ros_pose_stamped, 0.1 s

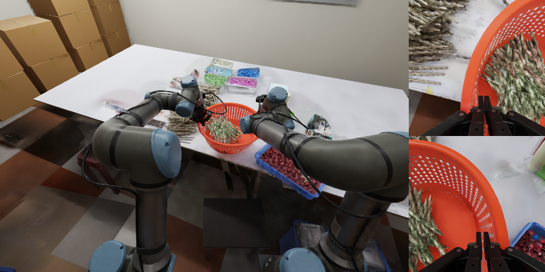R 691 -280 891, 41 3 -91, -1 -100 -3, 6. L 694 30 881, 16 -23 -96, 0 -97 23, 5. Camera -109 -2 1603, 70 2 -72, 4 -100 0
right_pose: {position: {x: 0.6908, y: -0.2798, z: 0.8908}, orientation: {x: -0.977, y: 0.010, z: -0.210, w: 0.015}}
right_gripper: {position: 0.0064}
left_pose: {position: {x: 0.6944, y: 0.0304, z: 0.8814}, orientation: {x: 0.990, y: 0.008, z: 0.082, w: 0.116}}
left_gripper: {position: 0.0045}

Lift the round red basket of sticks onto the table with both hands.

right_pose: {position: {x: 0.7053, y: -0.2856, z: 0.8868}, orientation: {x: -0.978, y: 0.005, z: -0.209, w: 0.012}}
right_gripper: {position: 0.0000}
left_pose: {position: {x: 0.7097, y: 0.0233, z: 0.8816}, orientation: {x: 0.989, y: 0.008, z: 0.086, w: 0.116}}
left_gripper: {position: 0.0000}
